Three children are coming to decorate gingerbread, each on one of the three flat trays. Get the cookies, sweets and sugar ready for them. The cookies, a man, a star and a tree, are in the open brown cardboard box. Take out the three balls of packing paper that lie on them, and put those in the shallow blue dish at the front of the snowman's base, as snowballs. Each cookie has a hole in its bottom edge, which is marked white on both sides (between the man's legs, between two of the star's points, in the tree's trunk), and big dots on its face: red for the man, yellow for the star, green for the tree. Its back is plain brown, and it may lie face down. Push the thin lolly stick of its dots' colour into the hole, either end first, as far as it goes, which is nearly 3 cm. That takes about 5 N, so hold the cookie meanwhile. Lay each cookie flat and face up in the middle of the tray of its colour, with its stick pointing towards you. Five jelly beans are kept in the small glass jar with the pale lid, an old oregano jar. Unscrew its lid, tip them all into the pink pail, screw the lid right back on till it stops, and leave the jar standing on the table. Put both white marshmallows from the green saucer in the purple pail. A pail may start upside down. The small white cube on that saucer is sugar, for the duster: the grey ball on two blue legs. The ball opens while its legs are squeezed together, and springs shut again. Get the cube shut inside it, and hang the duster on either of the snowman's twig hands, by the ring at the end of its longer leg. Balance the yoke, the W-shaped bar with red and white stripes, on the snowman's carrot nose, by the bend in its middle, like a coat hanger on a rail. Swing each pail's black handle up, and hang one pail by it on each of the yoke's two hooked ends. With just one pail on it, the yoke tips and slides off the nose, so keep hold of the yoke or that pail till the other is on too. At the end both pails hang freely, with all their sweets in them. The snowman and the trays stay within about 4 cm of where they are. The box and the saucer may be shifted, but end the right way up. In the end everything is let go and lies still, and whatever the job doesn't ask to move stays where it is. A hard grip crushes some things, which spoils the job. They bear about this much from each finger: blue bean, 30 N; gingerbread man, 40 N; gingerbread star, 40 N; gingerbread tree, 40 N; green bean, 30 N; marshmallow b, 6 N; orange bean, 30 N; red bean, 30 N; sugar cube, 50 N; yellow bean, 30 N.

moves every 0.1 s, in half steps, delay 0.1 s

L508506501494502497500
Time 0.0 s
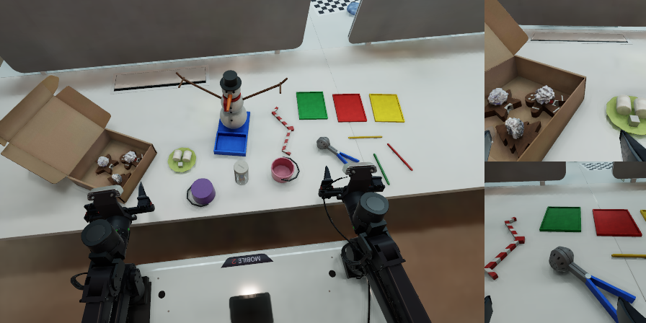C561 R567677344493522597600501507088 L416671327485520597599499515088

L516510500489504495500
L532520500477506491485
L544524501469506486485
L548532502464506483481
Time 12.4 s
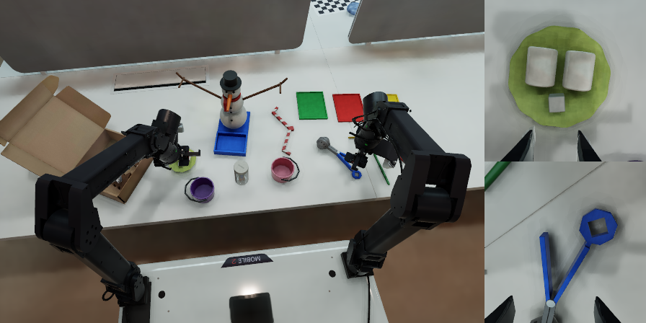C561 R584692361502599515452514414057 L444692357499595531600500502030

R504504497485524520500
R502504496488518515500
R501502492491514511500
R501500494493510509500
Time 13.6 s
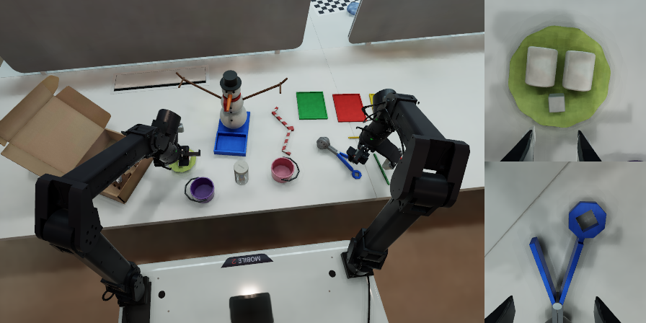C561 R585693362490599507438499422057 L444692357499595531600500502030

hold
hold
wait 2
R500510500 L500510504500498500500
R500518502 L499518506
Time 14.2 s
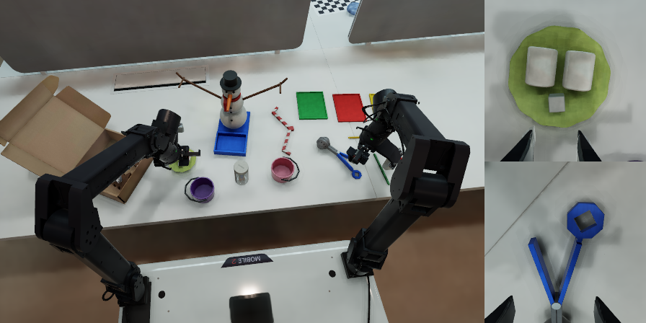C561 R585693361490599507438499422057 L444692357499595531600500502030

R500532504 L499532512500496500500
R499538506 L499538512500494498500
R499536506 L499536512500492498500
R501526508 L499524510500494498500
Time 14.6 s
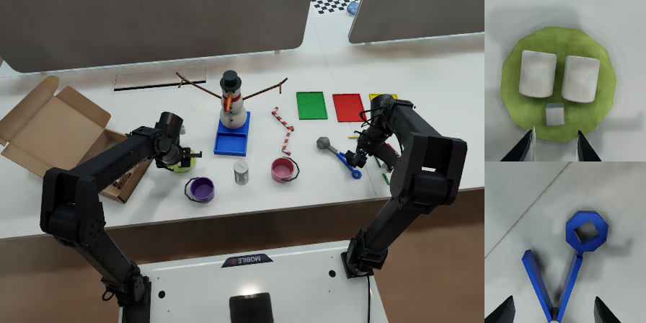C561 R585698361490599506437498422057 L444697359498595530600500504030

R501522506 L497520510
R500520504 L497520508
R500520504 L497520506500496500500
R500520504 L499520506
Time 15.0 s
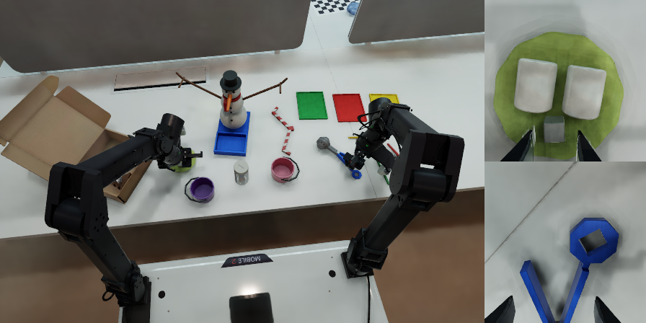C561 R585702362490599507437499422057 L444701360498595531600500506030

R498518504 L497518506
R498516504 L500516504
R498514504 L498514504
R500510502 L498510502
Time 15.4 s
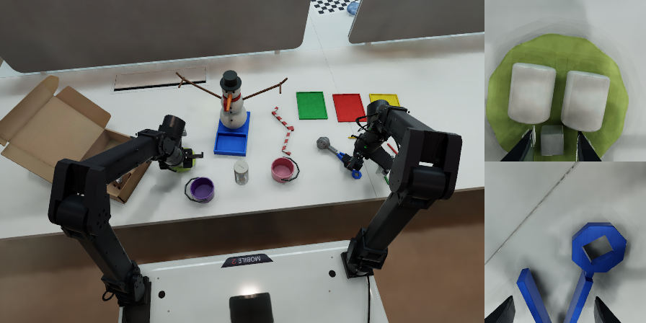C561 R585704362490599507437499422057 L444703361498595531600500506030

R500506502 L498506500
R500506500500500500460 L498504500500498500470
R500506500498502500460 L498506500500498500470
R500504500498500500460 L498506500500498500484
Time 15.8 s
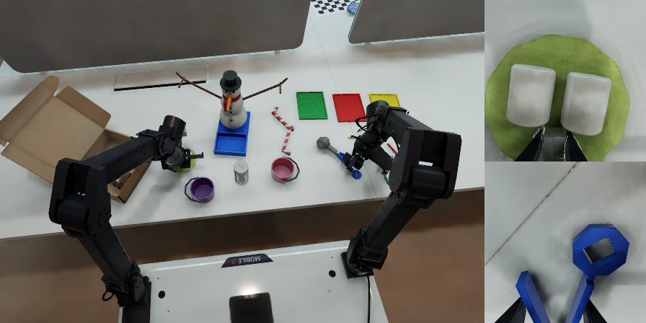C561 R585705362490599507437499423025 L444703361498595531600500507014

R500504500500500498475 L498504500500498500487
R500504500500500498489 L498504498500498500487
R500502500500500498491 L498504498500498500487
R500502500500500500491 L498504498
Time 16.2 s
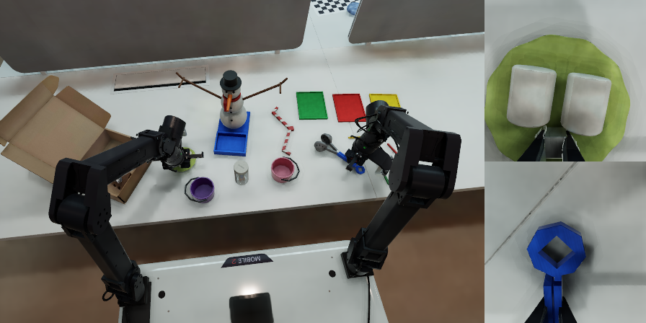C561 R585705362490599507437499423011 L444703361498595531600500507014

R500502500500500500490 L498504498
L498504498
L498502498
hold
hold
L498502498
L500502498
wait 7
R500488500 L498490498
R500474500 L498478498
R488456502508498499490 L504454497500506498490
R475440507516498500490 L512430503504512497490
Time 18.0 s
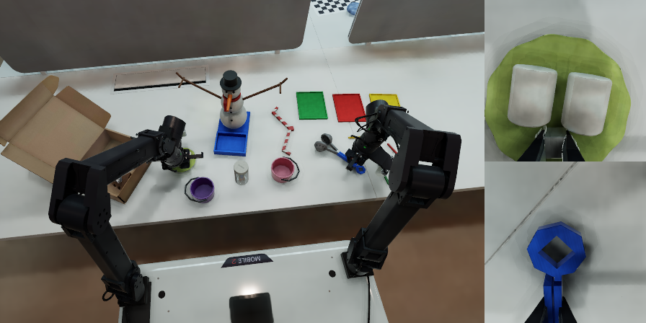C561 R585703362490599507437499422011 L444703360497595530600501508014

R456442513528496503490 L529418514513522492490
R444454513536496504490 L539424513515530490490
R435458520542494505490 L549430510518538488490
R434454528546494506490 L551428514520542486490
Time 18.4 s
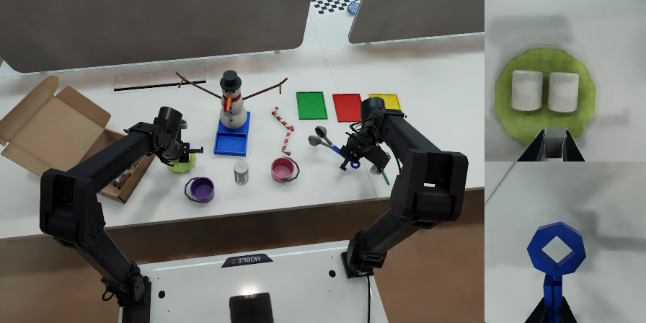C561 R577695363491597524439513422011 L447692361504594535600497495014

R436454528548494506490 L554426517522542485490
R436454528548496506490 L554426517524542485490
R438452531548496506490 L556424517524544485490
R438448533548496504490 L556422517524544485490
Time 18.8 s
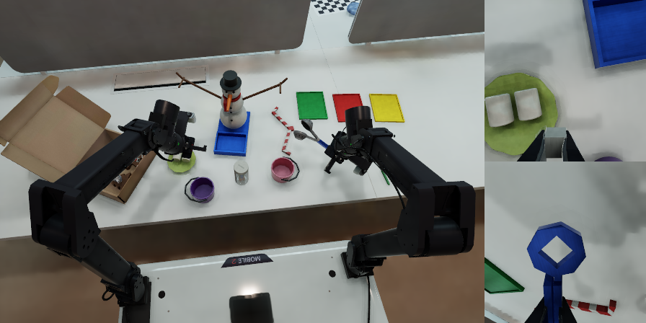C561 R562689367486585551443535426011 L457681363523588541594490467014

R440446531548496504490 L557422515524544485490
R440446531548496504490 L555422513524544485490
R438446531550496504490 L555422511524544485490
R438442531550496506490 L555422509524544485490
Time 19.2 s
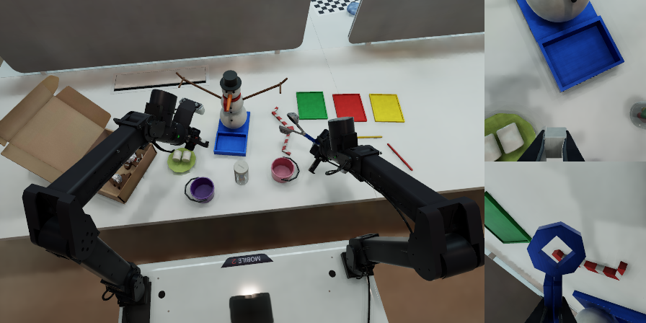C561 R552684370484571569446552434011 L464671366538582543584488447014

R438438531552496506490 L556424507522544485490
R438436529552496506490 L556426505522544485490
R438438529552496506490 L554428505522544485490
R438438529552496506490 L554426505522544485490
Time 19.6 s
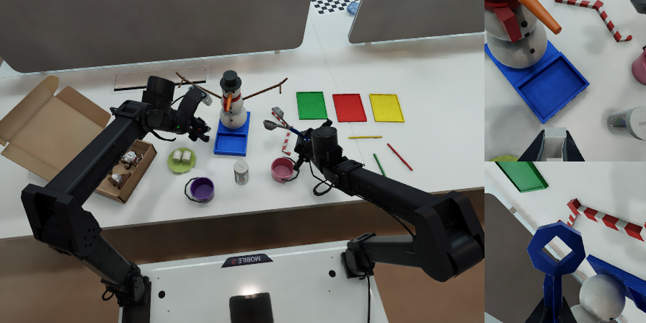C561 R540678373479549585447567448011 L473660368555573540567490427014

R440436525550494504490 L552428502520544484490
R447438522546496506490 L548434500520540486490
R462446517538498505490 L539446497515532490490
R468452514532498504490 L531452496513526490490
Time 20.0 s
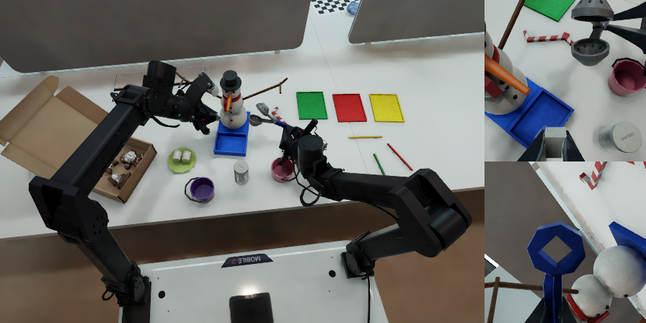C561 R529672377476526593448578465011 L480651370568566533548493413014

R472456513528498503490 L527456495513524490490
R474458511526496503490 L527458495511520489490
R479460509524498505490 L523460495511518491490
R481462508520498504490 L521462495509516491490
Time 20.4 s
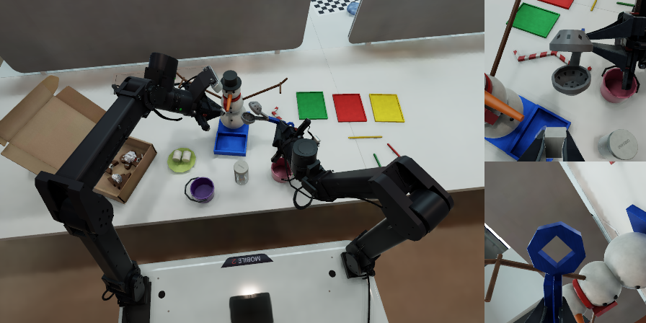C561 R524669379474513596448582475011 L484646370574562527537497407014

R485464508518498504490 L519466494509514493490
R485464508516498504490 L517468494507514493490
R485466506516498504490 L517468492507514493490
R483466506518498504490 L519466492509514491490
